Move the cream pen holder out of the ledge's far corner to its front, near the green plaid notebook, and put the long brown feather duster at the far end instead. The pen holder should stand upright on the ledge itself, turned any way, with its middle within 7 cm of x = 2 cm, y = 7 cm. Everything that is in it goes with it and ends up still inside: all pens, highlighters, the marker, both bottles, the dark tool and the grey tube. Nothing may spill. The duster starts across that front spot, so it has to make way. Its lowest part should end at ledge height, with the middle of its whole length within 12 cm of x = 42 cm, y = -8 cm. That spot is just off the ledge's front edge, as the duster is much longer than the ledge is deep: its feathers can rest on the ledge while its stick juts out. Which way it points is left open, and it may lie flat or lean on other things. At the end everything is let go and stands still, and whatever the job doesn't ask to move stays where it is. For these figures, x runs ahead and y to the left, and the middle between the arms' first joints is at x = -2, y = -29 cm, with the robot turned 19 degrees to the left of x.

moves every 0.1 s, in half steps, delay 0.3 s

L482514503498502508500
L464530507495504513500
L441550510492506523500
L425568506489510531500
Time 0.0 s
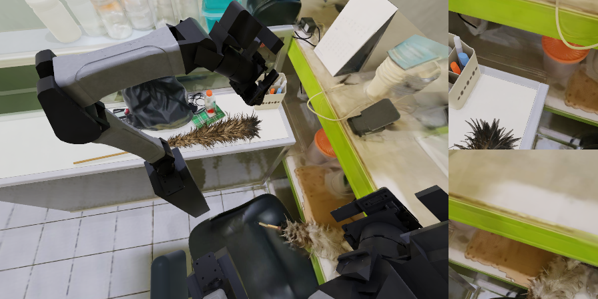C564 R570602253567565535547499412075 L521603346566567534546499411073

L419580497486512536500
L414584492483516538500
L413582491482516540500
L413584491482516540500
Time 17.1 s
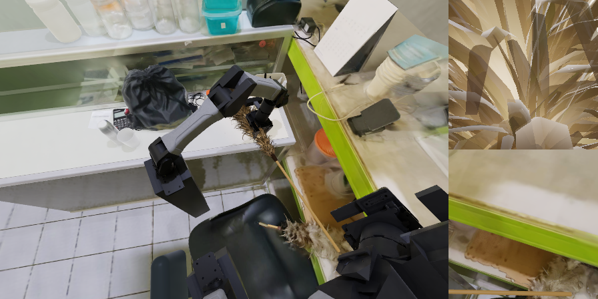C564 R570602253567565535547499412075 L539691359479597490588523542044

L499504497
hold
hold
hold
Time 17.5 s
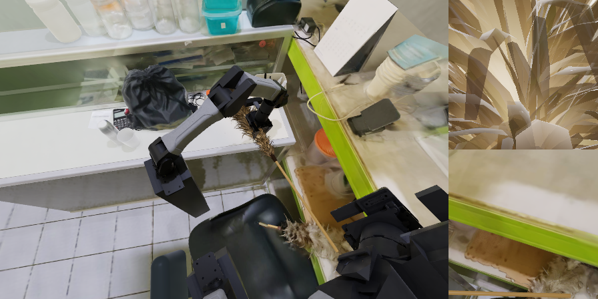C564 R570602253567565535547499412075 L538691359479597490588524542044

hold
L501498498499500497525
L501498498499500497525
L501498498498500499524
L498496499
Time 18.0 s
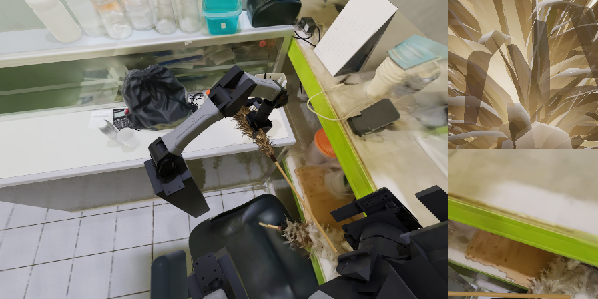C564 R570602253567565535547499412075 L538692359478597490588524542045

L497496501
L497496501
hold
hold
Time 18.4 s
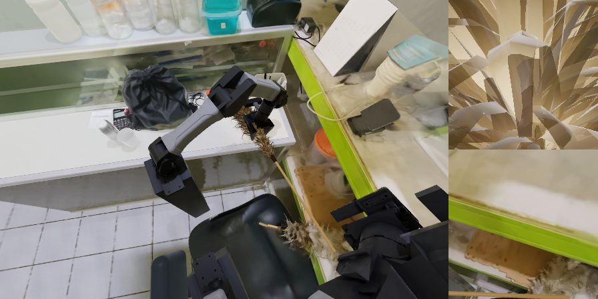C564 R570602253567565535547499412075 L539692359480597489588523542069

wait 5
L505472503
L510448506
L519404511503502499500
L528370516
L518366517507518495500
L503376515510532494500
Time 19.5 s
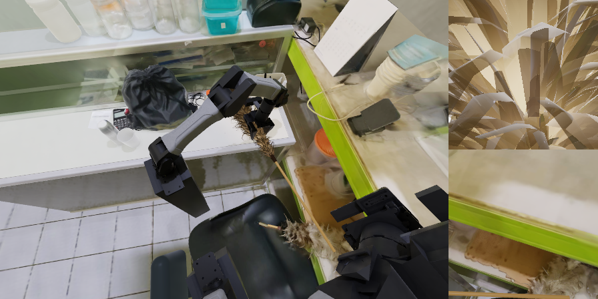C564 R570602253567565535547499412075 L539689359479597489588524542068

L481406510511546497500
L476420514514552496500
L482426520516556493500
L487428523519558490500
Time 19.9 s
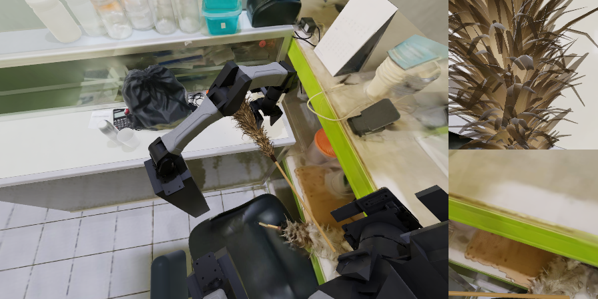C564 R570602253567565535547499412075 L543672363483598494592518536068

L493432528520558489500
L495434529521558487500
L498436531522560485500
L500438532521560484500
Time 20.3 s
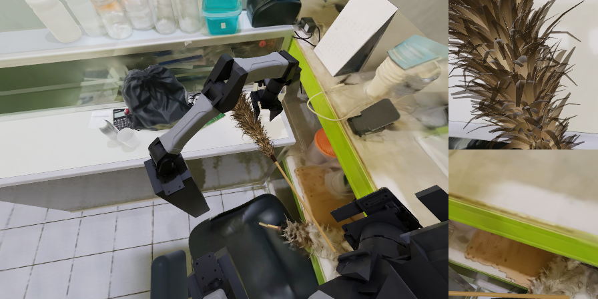C564 R570602253567565535547499412075 L539662365485599502598515513068

L503442534522560485505
L504444537523560483505
L502450536522560485500
L503452539522560485500
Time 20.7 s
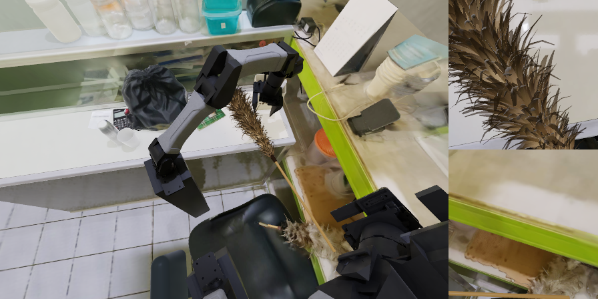C564 R570602253567565535547499412075 L538654368492599512599509487069

L505454544523558483500
L504456546522558482500
L506460545522558482500
L510462543520560481500
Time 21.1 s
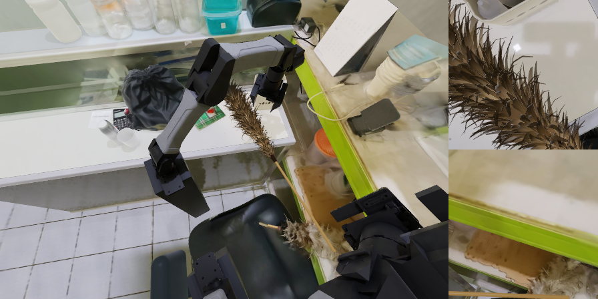C564 R570602253567565535547499412075 L537649371503598519592505460073

L514466540521560480500
L515470538521562480500
L516470541521562480500
L517470542521562480500
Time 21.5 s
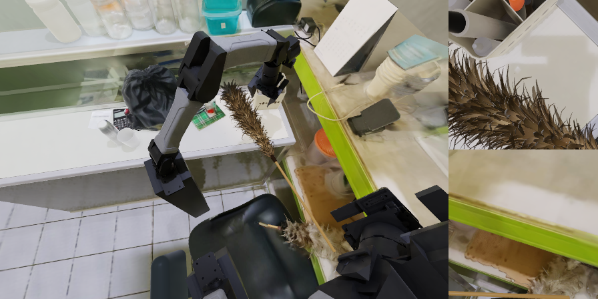C564 R570602253567565535547499412075 L535646378513596525578505438073

L518472545521560480500
L517472539521558480500
L516474528517546482500
L517474523514542483500
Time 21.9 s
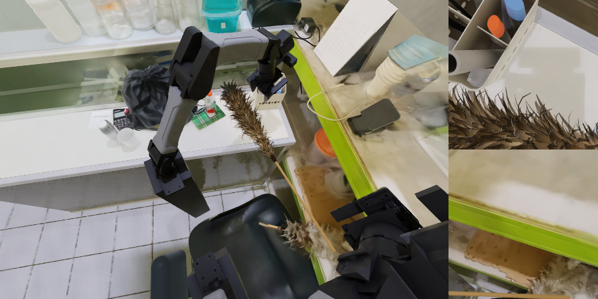C564 R570602253567565535547499412075 L535645383526593525559505419073

L519472520513538485500
L517474519513536485500
L512474516512532486500
L510476515511530488500
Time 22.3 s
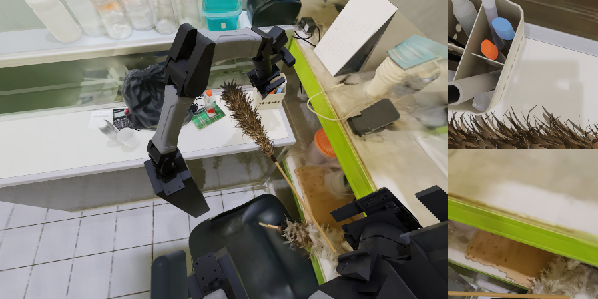C564 R570602253567565535547499412075 L535644388536590523541506409073

L512474516512530486500
L513474514511526488500
L511476509509520489500
L511476504508514491500
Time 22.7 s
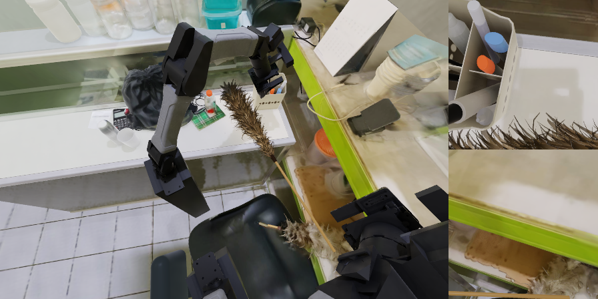C564 R570602253567565535547499412075 L535644391542588520528508404073

L512476500507510492500
L510478499505506491500
L510478499505504491500
L510478499504504493500
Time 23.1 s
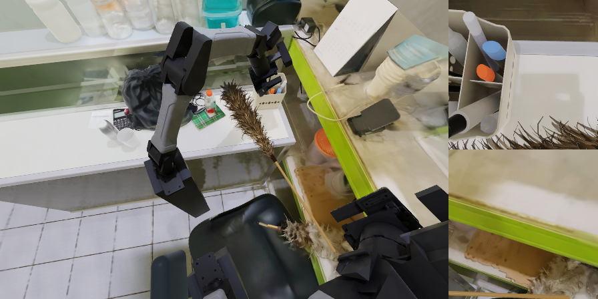C564 R570602253567565535547499412075 L536643392545587518521510403073

L509478501504502493500
L506484501503502495500
L503492502
hold
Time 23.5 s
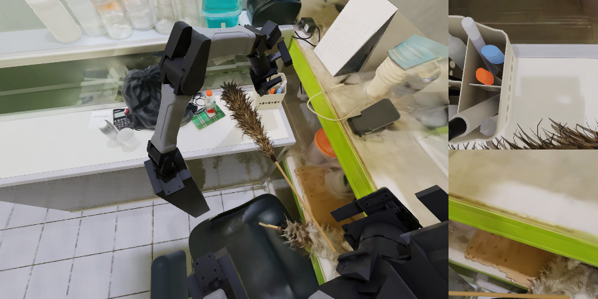C564 R570602253567565535547499412075 L536642392547586518520510402073

L499504497
L498506499
L497506498
L497506498
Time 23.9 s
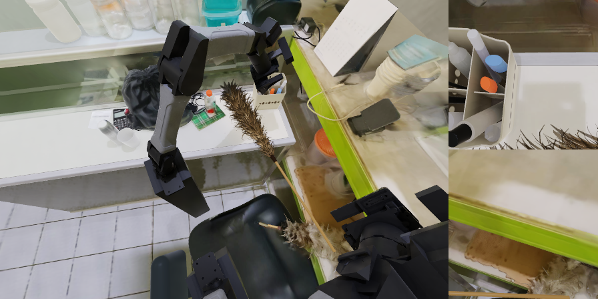C564 R570602253567565535547499412075 L537640392550585519519511402073

L498506499
L498506499
L498506499
L498504499
L498504499
L517508510500500496500
L535512523502500489500
L560516539502500480500
L582520554504498472500
L587520557505498471500
L589518558506498469500
L591514562506498469500
L591512562507498467500
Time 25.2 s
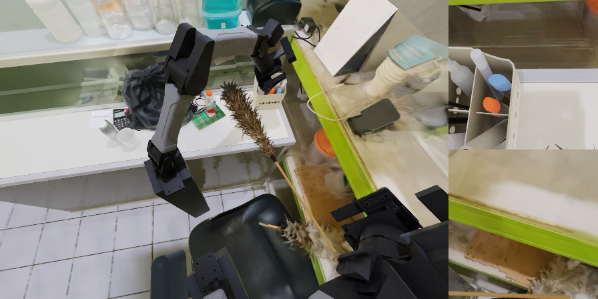C564 R570602253567565535547499412075 L544643396555581520519511402073

L583530557506498473500
L572548551502498480500
L556548539500498488500
L543556534500498493500
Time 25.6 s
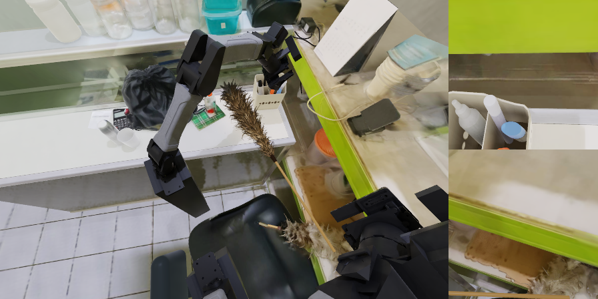C564 R570602253567565535547499412075 L556646404565573522521511403073

L532558528
L531558530501498494500
L528558528
L520548521
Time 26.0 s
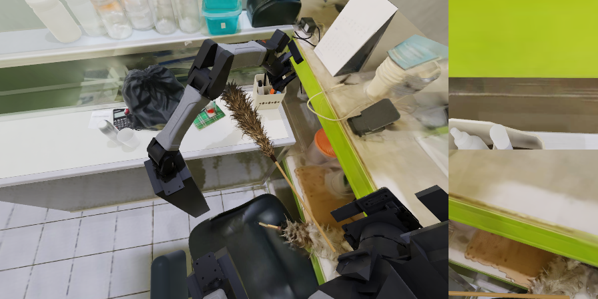C564 R570602253567565535547499412075 L563654409568570522521510403073

L516540516
L514530515
L514526515501498494500
L514522512
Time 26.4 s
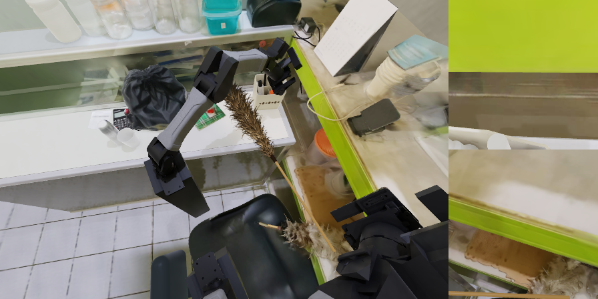C564 R570602253567565535547499412075 L566662412568570522522510403073

L512524511
L510526510
L510530510
L508532509
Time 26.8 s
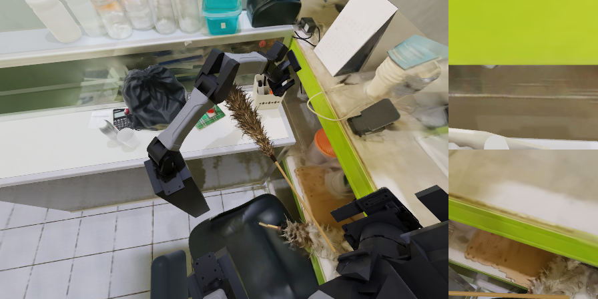C564 R570602253567565535547499412075 L566665412569569523522510403073

L508530509
L507526508
L507520508
L508516507
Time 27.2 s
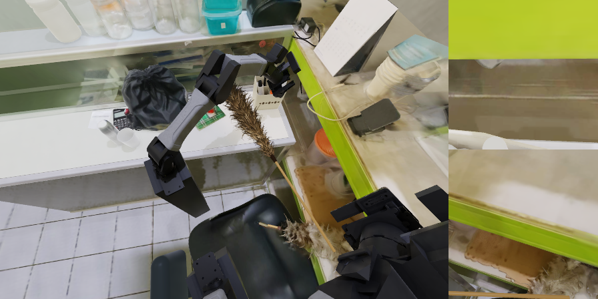C564 R570602253567565535547499412075 L567667413569568523522511403073

L505514507
L505514507
L506516506
L504514505
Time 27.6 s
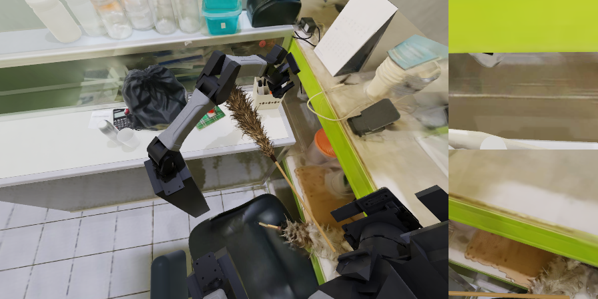C564 R570602253567565535547499412075 L567668413569568523522511403073

L502510504
hold
L502494504
L502492504
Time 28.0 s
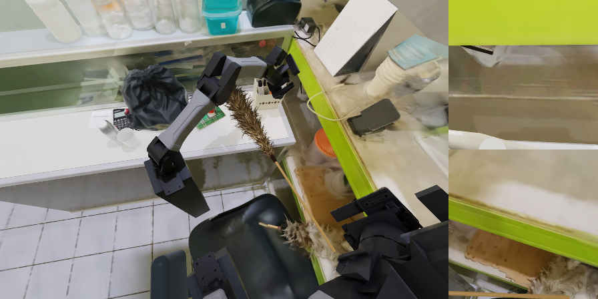C564 R570602253567565535547499412075 L567670413569568523522510403073

L502494501
hold
hold
L500498500500500500460
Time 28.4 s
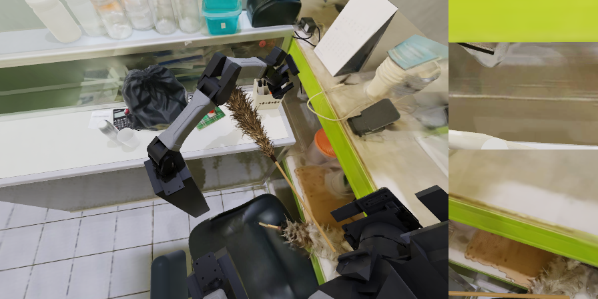C564 R570602253567565535547499412075 L568670414570568523523510403073

L500498500500500500460
L500498500500500500460
L498500499501500503460
L499500497501500503460
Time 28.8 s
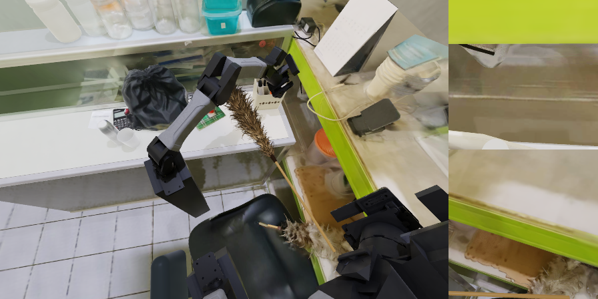C564 R570602253567565535547499412075 L568670414570567523523509403057

L498500499501500503460
L497484501
L496470500
L496456500
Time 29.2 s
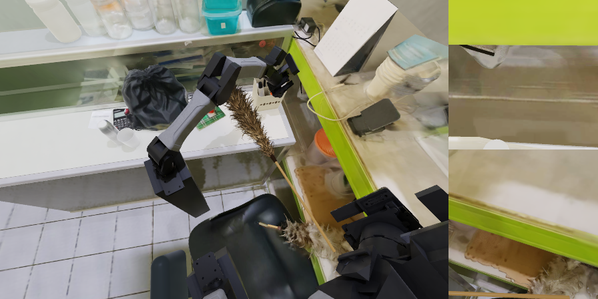C564 R570602253567565535547499412075 L568670414570567523523509403054

L499442502
L500442504
L503442506506500497490
L506442510507500495490
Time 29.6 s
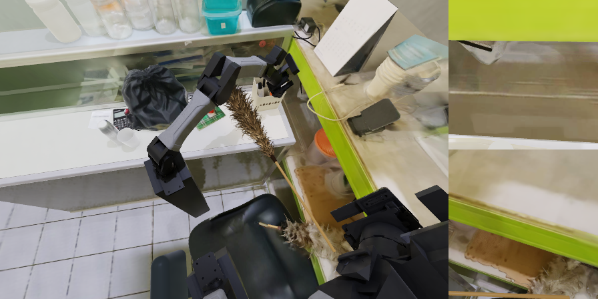C564 R570602253567565535547499412075 L567670413569569522523507403052

L507442511508500493490
L507442511508500493490
L510442510510500494490
L510444510510500494490
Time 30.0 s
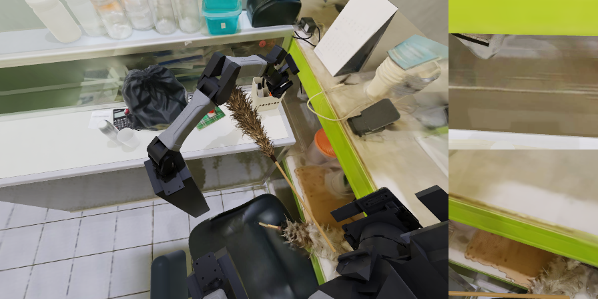C564 R570602253567565535547499412075 L566670412568571520523506403052

L509444512511500493490
L509446517511500493490
L512456516509500492490
L510476510507500495490
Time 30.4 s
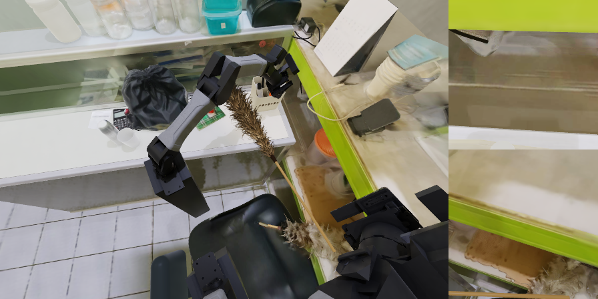C564 R570602253567565535547499412075 L565669412567572520523506403052

L506498506
L502512504
L501514503
L502512501
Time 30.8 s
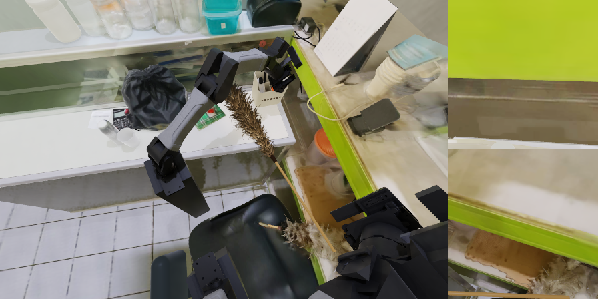C564 R570602253567565535547499412075 L567662413569569523523509403052

L502512501
L500514500
L498514499
L499516497
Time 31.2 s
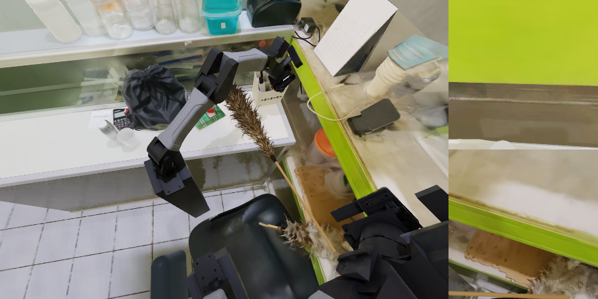C564 R570602253567565535547499412075 L567661414569568524523510403052

L499516497
L498516496
L497516498
L497516498
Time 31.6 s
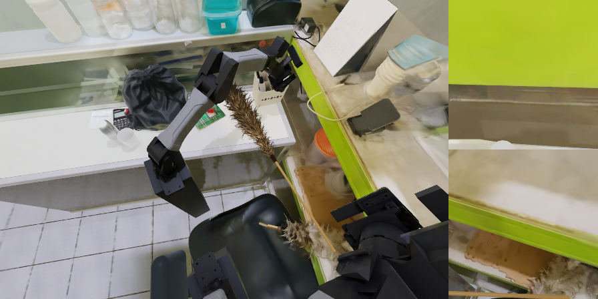C564 R570602253567565535547499412075 L567661414570567524523510403052

L496492495
L494468494
L488424489
L483382486
L473344475
L477352480
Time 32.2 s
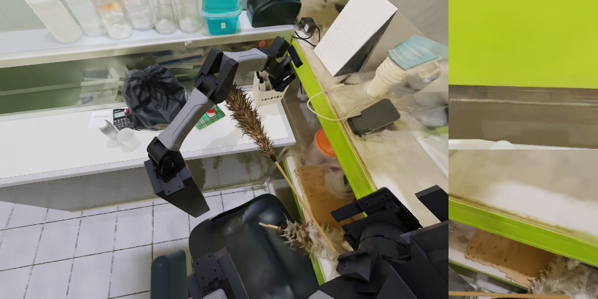C564 R570602253567565535547499412075 L567661414569568524523510403052

L469330473503500495490
L459354463504502493490
L442382444
L431410431498506499490
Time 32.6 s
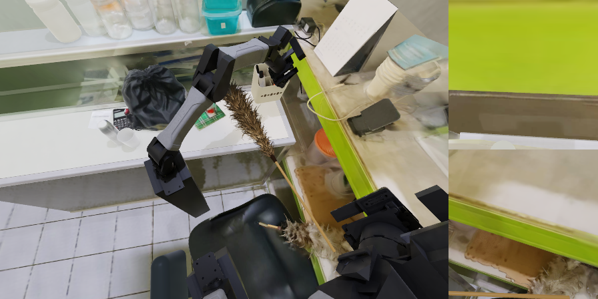C564 R570602253567565535547499412075 L565650412568570523523509403052

L430438432497506498490
L433458436499508495490
L433468436499508495490
L454468455501506494490
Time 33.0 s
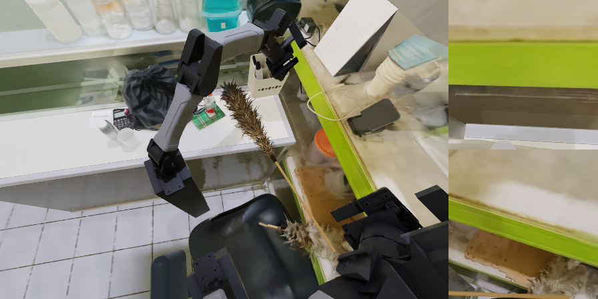C564 R570602253567565535547499412075 L557635404568570522522509403052

L460460456503506490490
L458456453507508488490
L444460438504508489490
L456462452502506492490
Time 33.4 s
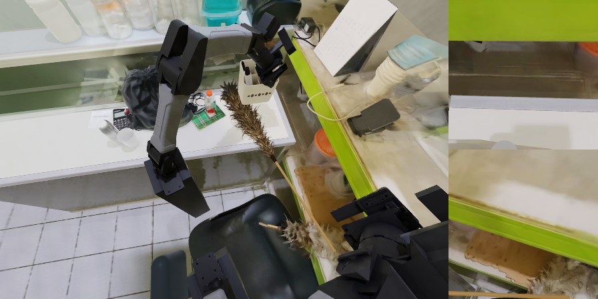C564 R570602253567565535547499412075 L546635395567572519521506402052

L459464455502508489490
L454468451503508490490
L437478434500508493490
L451478444499508495490
